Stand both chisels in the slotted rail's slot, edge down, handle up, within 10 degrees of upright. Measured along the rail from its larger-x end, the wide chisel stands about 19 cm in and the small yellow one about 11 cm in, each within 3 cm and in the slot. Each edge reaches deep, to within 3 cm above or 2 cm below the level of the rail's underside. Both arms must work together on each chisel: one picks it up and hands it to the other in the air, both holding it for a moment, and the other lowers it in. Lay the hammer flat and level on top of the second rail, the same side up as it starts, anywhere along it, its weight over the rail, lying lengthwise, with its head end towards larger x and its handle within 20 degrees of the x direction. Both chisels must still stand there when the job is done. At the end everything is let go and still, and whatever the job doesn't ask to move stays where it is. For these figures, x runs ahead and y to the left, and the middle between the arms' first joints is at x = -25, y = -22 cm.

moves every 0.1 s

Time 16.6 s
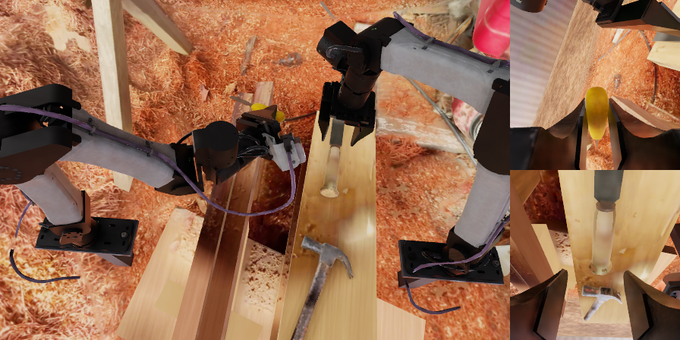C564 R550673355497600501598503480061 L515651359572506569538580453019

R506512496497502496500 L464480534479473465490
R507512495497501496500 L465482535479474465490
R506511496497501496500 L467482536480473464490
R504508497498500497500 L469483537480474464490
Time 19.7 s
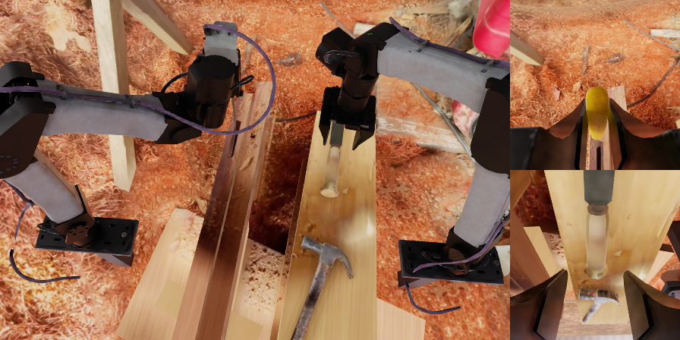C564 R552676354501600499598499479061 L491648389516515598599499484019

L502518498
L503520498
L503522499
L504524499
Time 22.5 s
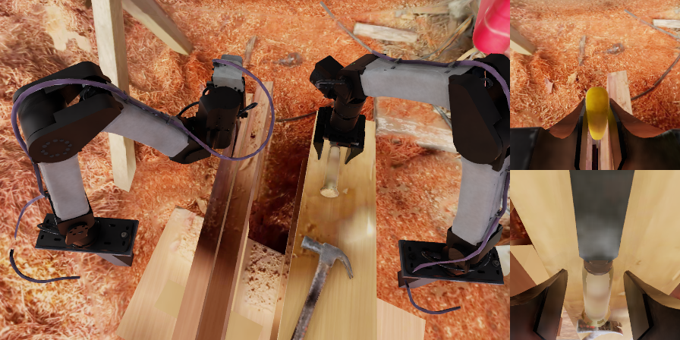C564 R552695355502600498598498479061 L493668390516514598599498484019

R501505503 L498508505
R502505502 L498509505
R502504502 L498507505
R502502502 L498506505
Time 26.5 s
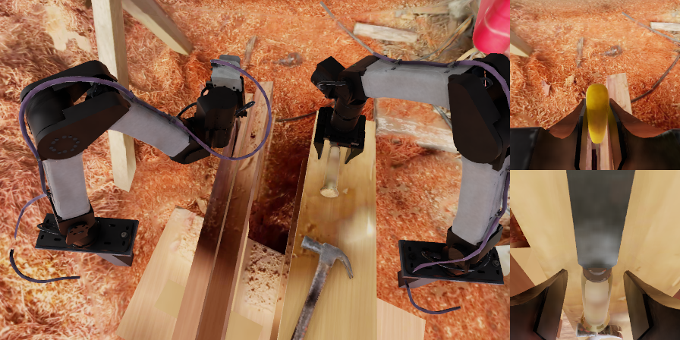C564 R553696356501600499598499479061 L493670392517513598598496483019

L495494502
L494495501
L494495501
L495497500
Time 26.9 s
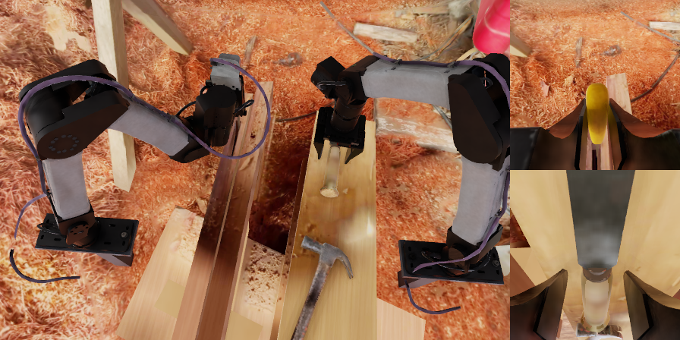C564 R553696356501600499598499479061 L493670392518513597598496482019

L495499499
L495500499
L495501499
L495501499
L495502499
L495502499
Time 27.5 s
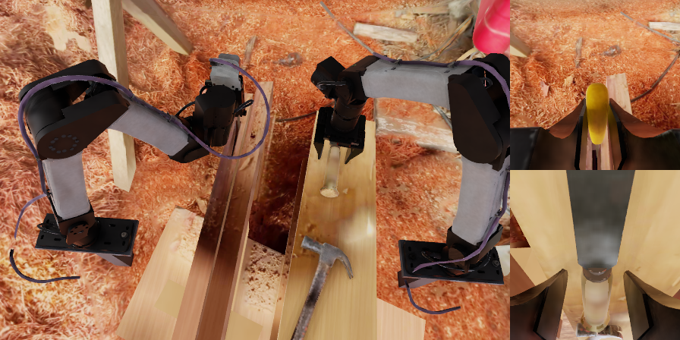C564 R553696356501600499598499479061 L493670392519513597598495482019

L495502499
L496501499
L497501499
L497501499
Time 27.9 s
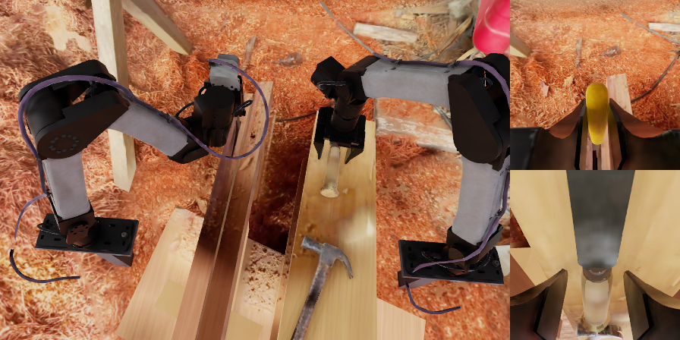C564 R553696356501600499598499479061 L492670392519512597598495482019

L497501499
L497501499
L498501499
L498501499
L498501500
L498501500
L498501500
L498501500
L498501500
L498501500
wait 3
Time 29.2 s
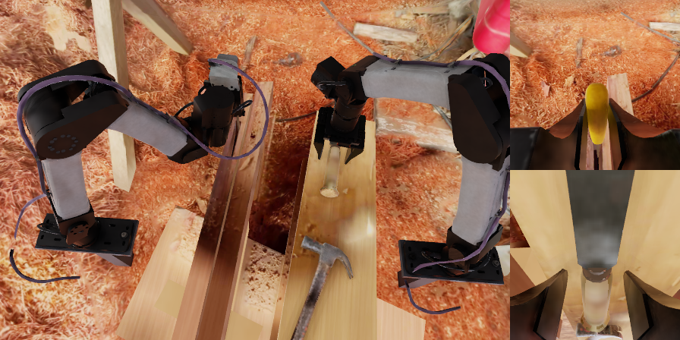C564 R553696356501600499598499479061 L492670392519513597598496482019

hold
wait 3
R499500500500500500460 L499500500500499500540
R499500500500500500460 L499500500500499500540
R499500500500500500460 L502497500500500497540
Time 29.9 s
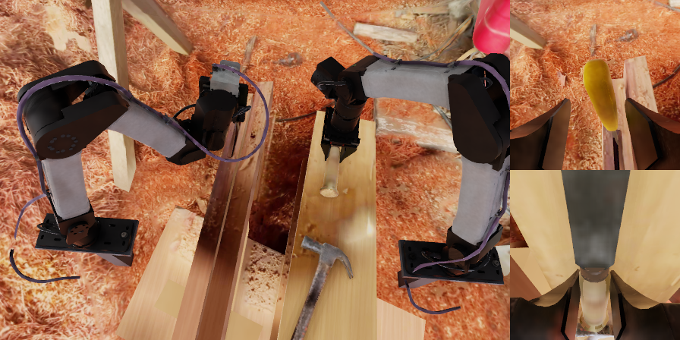C564 R553696356502600499598498479030 L487676391514520597598509484058

R499500500500500501470 L515480504504501486511
R499500500500500501470 L519475505506502483506
R499500500500500501470 L519474505506502483500
L519474505506502483500
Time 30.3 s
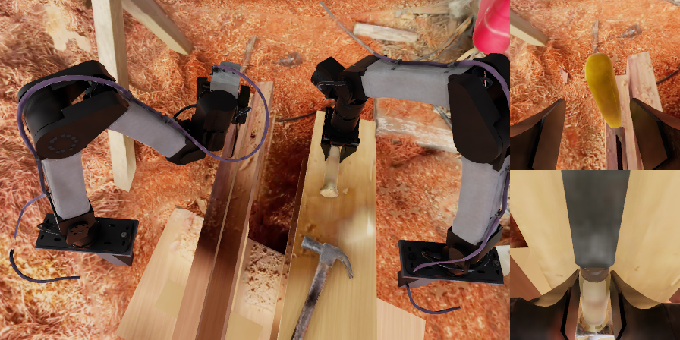C564 R553696356502600499598498479030 L487676391513521597598510484066

L517476505506502485500
R499483500 L512475489505502487500
R499467500 L505476472504502491500
R489443498500496504490 L502473452507506499500
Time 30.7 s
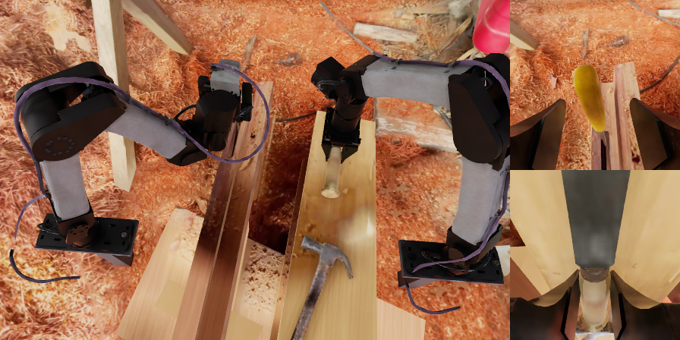C564 R553695355503600497598496479030 L491672388518516597598501482066

R477421499501492508490 L499470439510509507500
R455417495503484517490 L501473447515513515500
R440421484502477523490 L503477459518514521500
R434433473499473525490 L504480469521516524500
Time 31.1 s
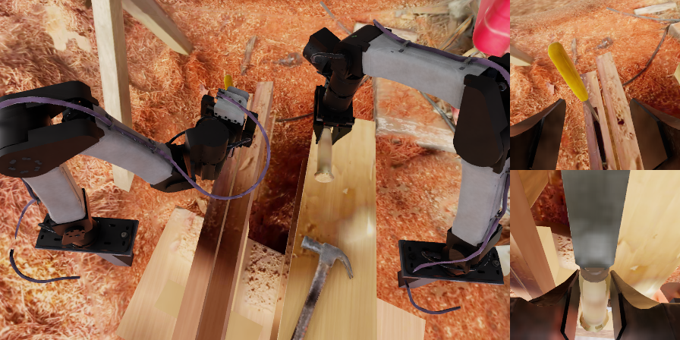C564 R542677357492600500599508491030 L494666371532509594593516467066

R434441471498472526490 L506479470522517525500
R446452478498476523490 L510479469523520526500
R456463483498480519490 L513480467523522527500
R471477487497487513490 L514480466523523527500
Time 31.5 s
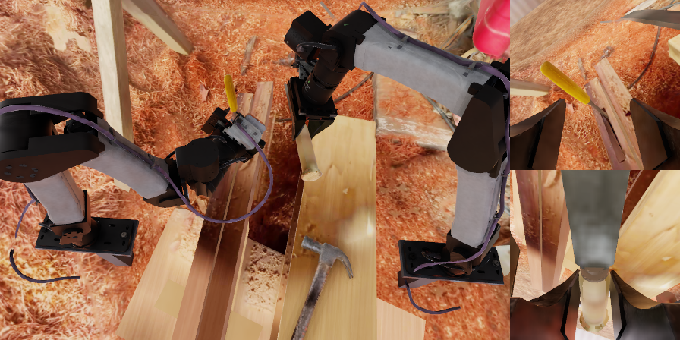C564 R527666353474597497596526512030 L498663362548503588577546456066

R480484489497492509490 L515480465523524527500
R486486491498495507490 L515478464523524526500
R487485493499496507490 L515479464523524526500
R487485494500496507490 L515484463522525528500
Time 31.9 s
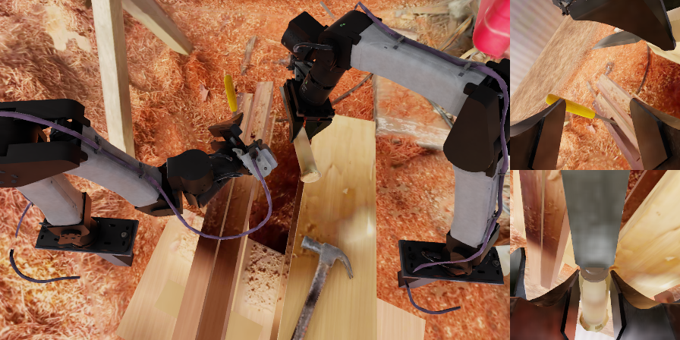C564 R526666351474596494595527515030 L503658353564501577556568453066

R487484494500496507490 L514490463522525531500
R488486495500497506490 L513494463522525533500
R491489497500498505490 L514497462523525533500
R496494499 L517499464523525533500
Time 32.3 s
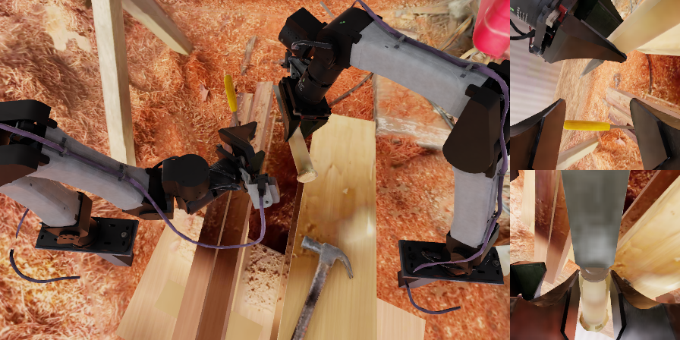C564 R523663350469595493593532517030 L507654343579507561525587458066

R499497500 L520498467523525532500
R500497501 L527500476523525531500
R501498501 L531504484522526530500
R501498501 L539512495520524528500
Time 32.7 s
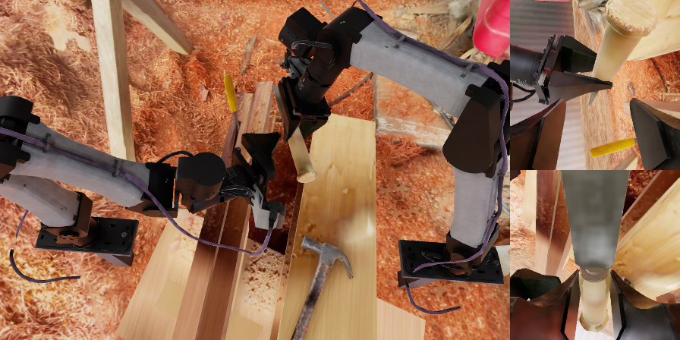C564 R523663350468594492593533518030 L517653336588522543488596476066

R501498501 L544522504519522527500
R501498501 L541529508514516521500
R501498501 L534528505509512514500
R501498501 L521516499505509508500
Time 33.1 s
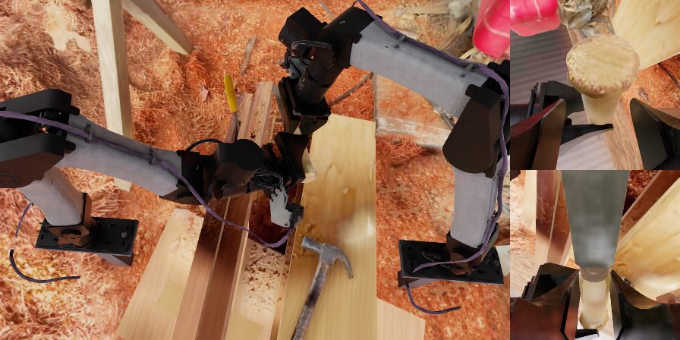C564 R523663350468594492593533518030 L528660339587535535467594489066

R501498501 L512505498504506503500
R501498501 L505499498503504501500
R501498501 L503499499503503501500
L503499500503503501500
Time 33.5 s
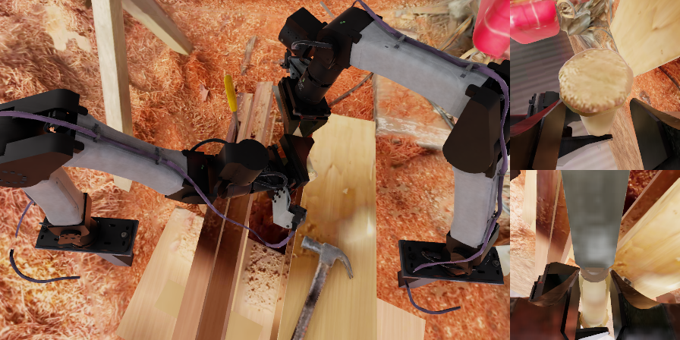C564 R523663350468594492593533518030 L530661339588535533466593491066

L502500500502502501500
L502500500
hold
hold
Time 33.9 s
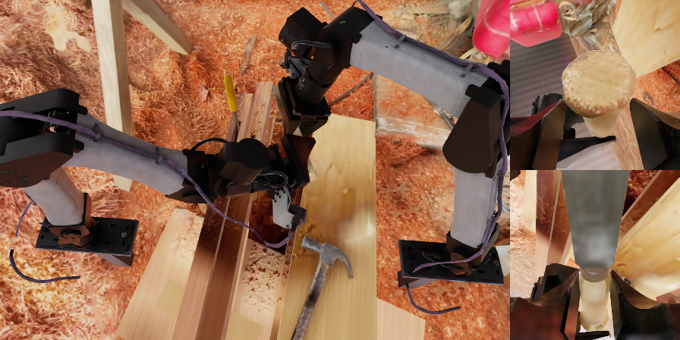C564 R523663350468594492593533518030 L530660339588535532465593492066

hold
hold
hold
hold
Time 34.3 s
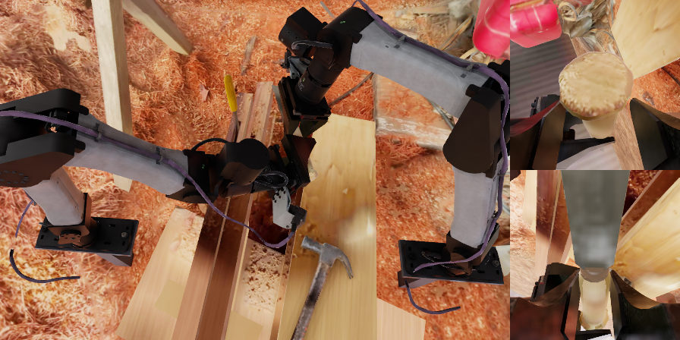C564 R523663350468594492593533518030 L531661339588536532465593493066

hold
hold
hold
hold
hold
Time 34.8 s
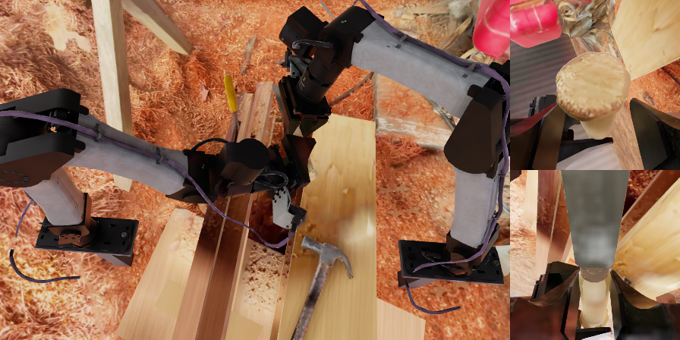C564 R523662350468594493593533518030 L531661339588536532465593493066

L500500501500500500460
L500500501500500500460
L500500500500500500460
L500500500500500500469
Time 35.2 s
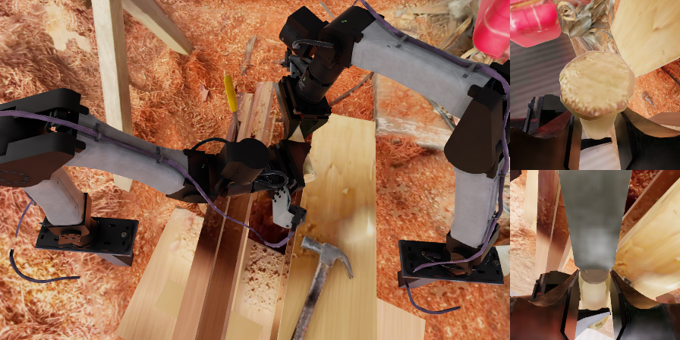C564 R523662350468594493593533518030 L531661339588536532465593493030

L500499500500500500470
L500499500500500500470
L500499500500500500470
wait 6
R500501500500500499533
R500501500500500499533
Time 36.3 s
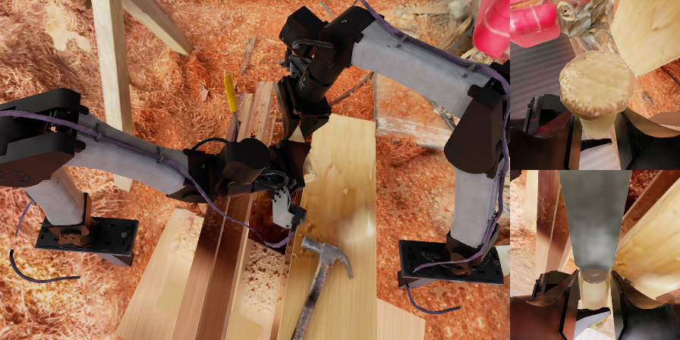C564 R523662350468594493593533518032 L531661339588536532464593493030

R500501501500500499529
L502493500501500496490
L503489501501500494490
L504489501501500494490
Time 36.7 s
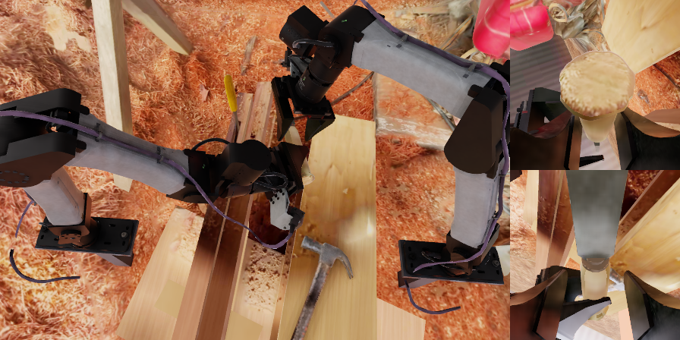C564 R523662350468594493593533518062 L530664339586540531460591492030

R500502500 L503489501501500494490
R507488501 L503490501501500495490
R513473502 L501493501501500497490
R533472489502488499500 L496494500496497493490
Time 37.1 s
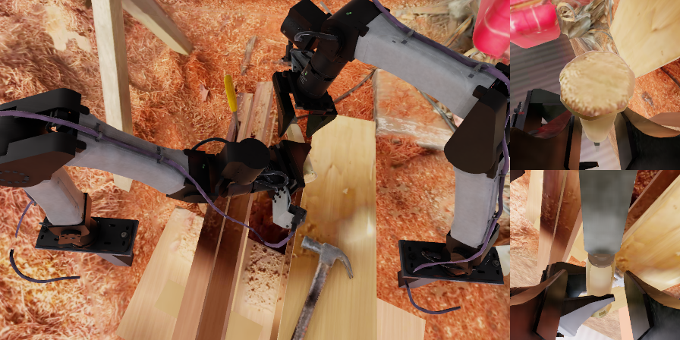C564 R523656350467594494592534519062 L531661339588536531465593492030

R553479475503477498500 L491493500491494489490
R569496461504468497495 L484490499483490482490
R571506455505462497495 L479485499478487477490
R562514454506458498494 L475476500475484472490
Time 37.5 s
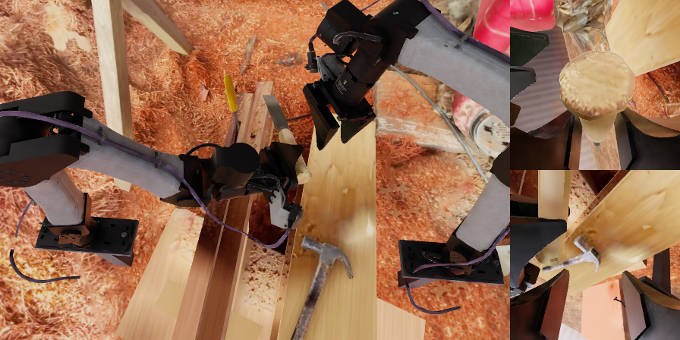C564 R543652338471595490584530545057 L527664339589531534477594476030

R552518457506457499500 L475465502473482467490
R536519457506456499500 L475461502473481464490
R524518457507456499500 L475463502473480464490
R508517454508455500500 L472469506473478465490
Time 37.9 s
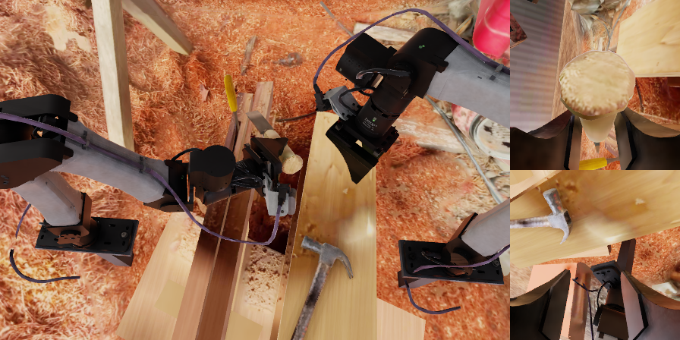C564 R554656323477596484558526577055 L520657340588514545510587452030

R501517454508456499500 L470473510473477466490
R495517457508458499500 L468477516474475467490
R492518459509460500500 L466479519475473467490
R491519460509461500500 L464483522476472468490
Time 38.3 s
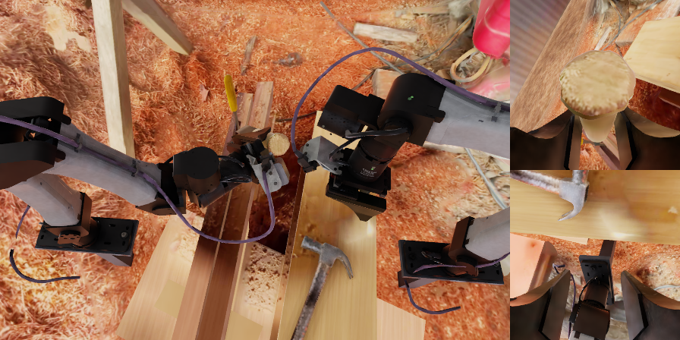C564 R553659307486597482518521596055 L513653345577502563546567441030

R491518460509462500500 L462487525477471470490
R490517461509462501500 L460490529477469471490
R489517461509462501500 L459494532477468473490
R488519463509463500500 L457497535477467474490
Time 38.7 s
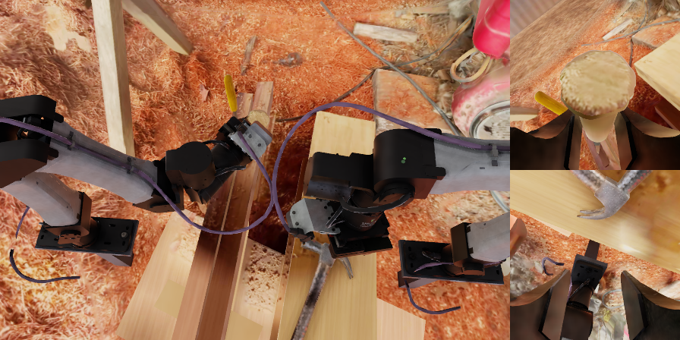C564 R551661293491598484482515597055 L505651352560499580573542446030

R485520465510463500500 L458499536478467476490
R481523470510463499500 L462500532479469478490
R476524473510462499500 L466501529480471480490
R469521477509462500500 L470503521483476485490
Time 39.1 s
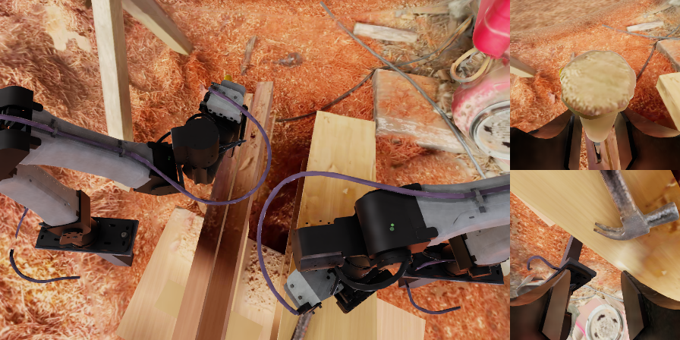C564 R548665280498599488445509583055 L495650364533504594594511467030

R464519479509461501500 L474505515486481490490
R465519483509462501500 L479507507490487496490
R468519485508464501500 L484505502493492500490
R474517489507470501500 L487502499496494501490
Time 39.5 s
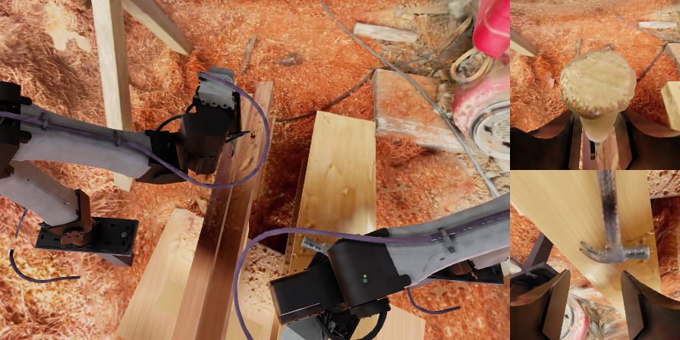C564 R539669273501600495419504558055 L491651368521512597598499479030

R477515492506475501500 L489498499498496501490
R484513496505483500500 L490495499499496501490
R489511498504490500500 L490494499499496502490
R493511500503494499500 L491495499499496502490
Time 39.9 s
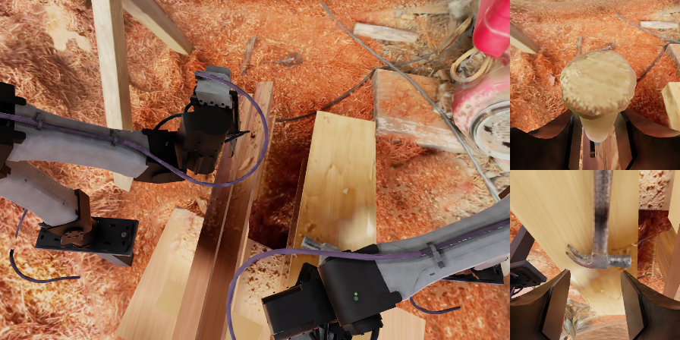C564 R535670271500600498409501542055 L490651368520513597598497481030

R494510500503496499500 L493498499499497503490
R494510499502497499500 L495504499499499504490
R495510499502497499500 L497507499499500504490
R496509499502498499500 L499505499500500503490
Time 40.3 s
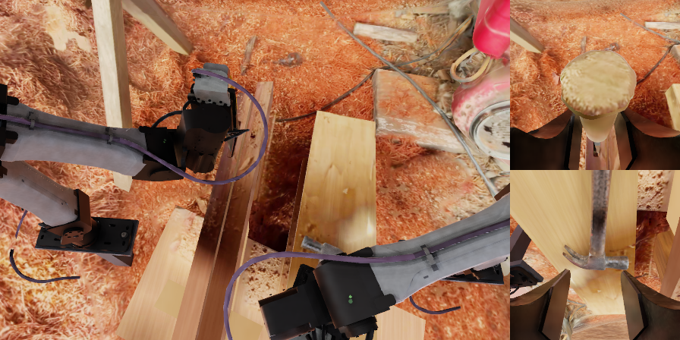C564 R534672271501600499408502540055 L488650368517514598599498483030

R497506499 L500503499
R499503500 L500503500
L500503500
L500503500
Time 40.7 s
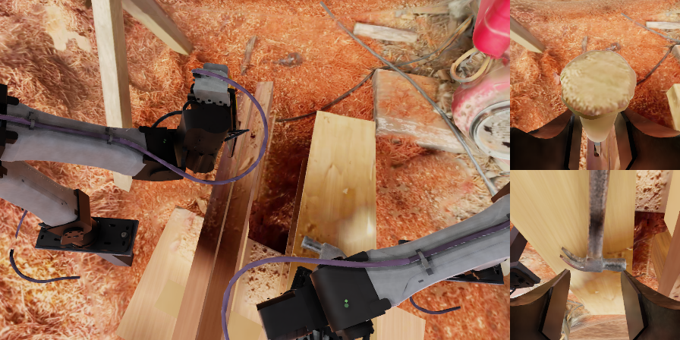C564 R533673271501600500408501539055 L488650368516514598599498484030

L500503500
L500503500
L500503500
L500503500
L500503500
L500503500
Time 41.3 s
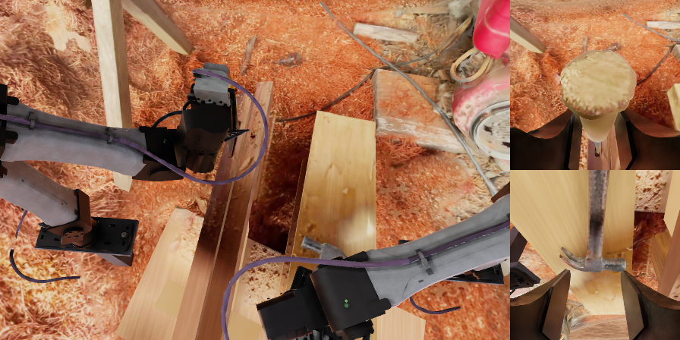C564 R533673271501600500408501539055 L488650368516514598599499484030

L500503500
L500503500
L500503500
L500502500
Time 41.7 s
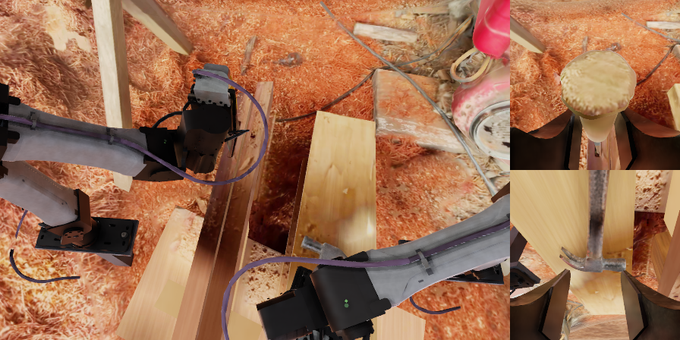C564 R533673271501600500408501539055 L488650368516513598599499484030

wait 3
L500502502
L500505505
L500506507
L501507508
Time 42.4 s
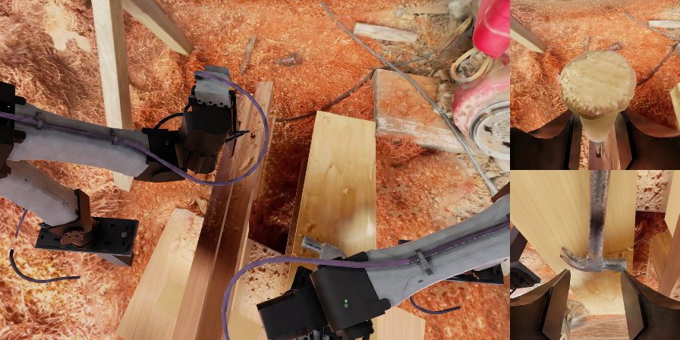C564 R534673271501600500408501539055 L488652368516514598599500484030

L501506506
L504506503
L505507501499503499490
L505508501499503499490
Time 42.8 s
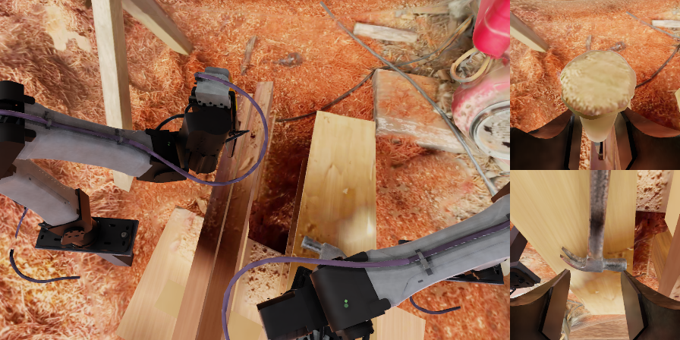C564 R534673271501600500408501539055 L487654370514513598599500485030

L504508501499503499490
L504508501499503499490
L504508501499503499490
L505508501499503498490
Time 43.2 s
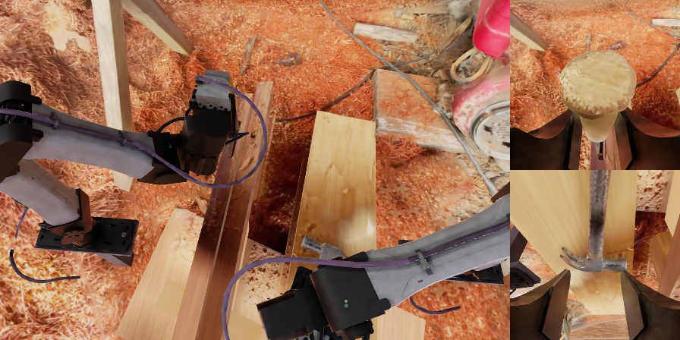C564 R534673271501600500408501539055 L487656370515513598599500485030

L504511500499503499490
L504513500499503500490
L504511500499503500490
L503506500
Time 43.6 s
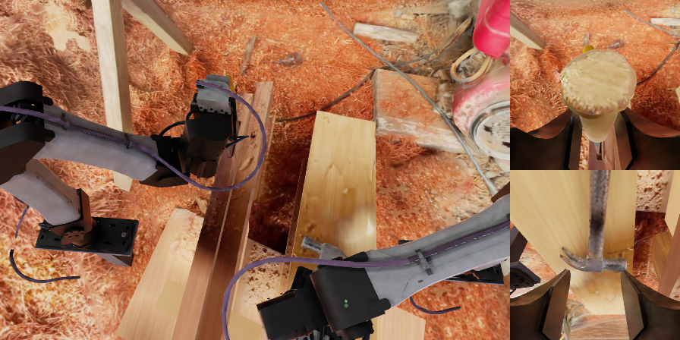C564 R534673271501600500408501539055 L487659370515513598599499485030

L503502500
L503502500
L503502500
L503501500
L503501500
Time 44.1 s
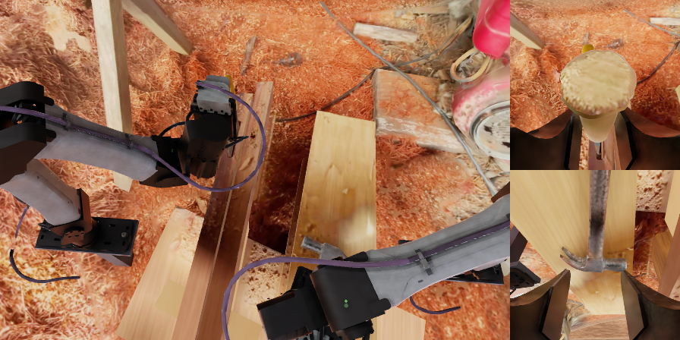C564 R534673271501600500408501539055 L488659370516513598599499484030

L502501500
hold
hold
hold
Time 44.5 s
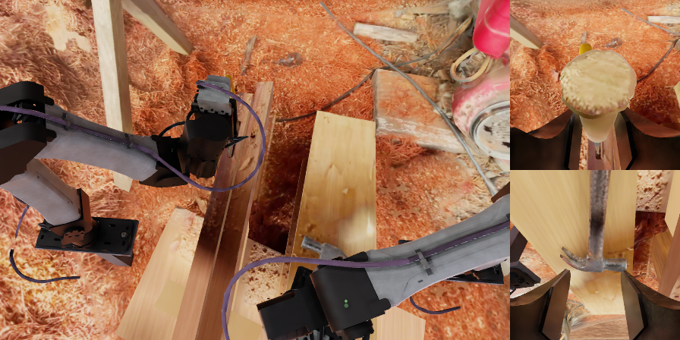C564 R534673271501600500408501539055 L488660370517514598598499483030

hold
R502513506500501500500 L500507500
R504527512500503500500 L500514500
R503531513500503501500 L500517500
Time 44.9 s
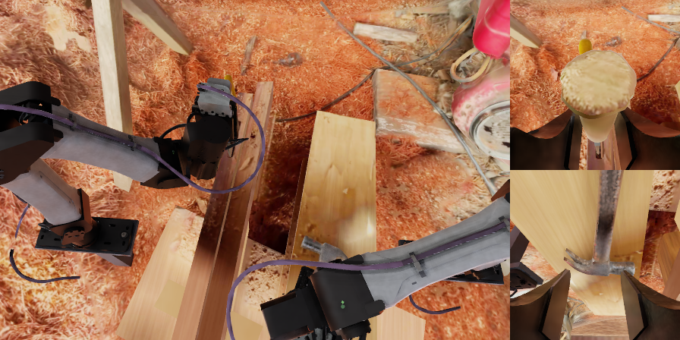C564 R536677272505600501408504539055 L488661370517514597598499482030

R496531512499504504500 L501518500
R489529508498503507500 L500516500
R488528506498502507500 L500515500
R487525504498501506500 L500514500
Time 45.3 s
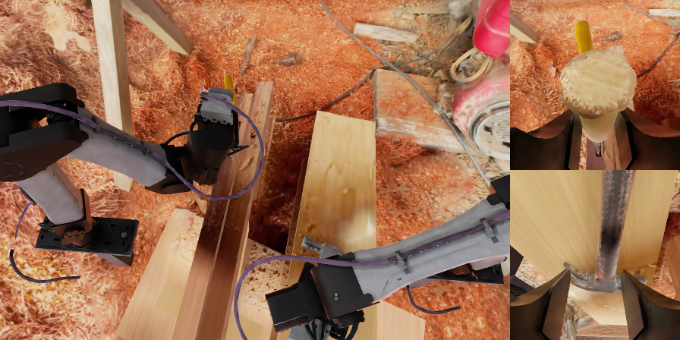C564 R539688276505600501409504542055 L488669370518515597598499482030

R486522502498501506500 L500513500
R487520501499501504500 L499512500
R490517501 L499508499
R492517501 L499505499
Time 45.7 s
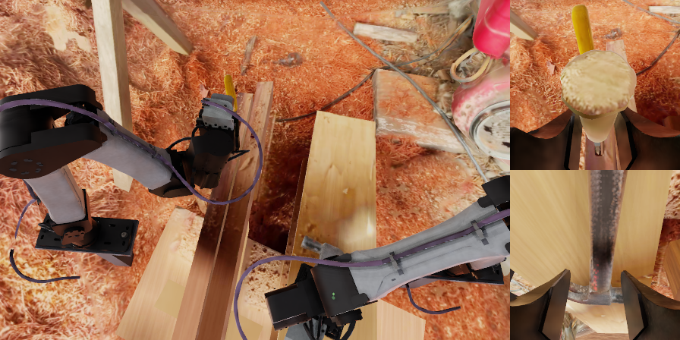C564 R537692275502600500410502543055 L489673370518514597598499482030

R494516502 L499504500
R495516502 L499505499
R495515502 L498505499
R495512502 L498506499
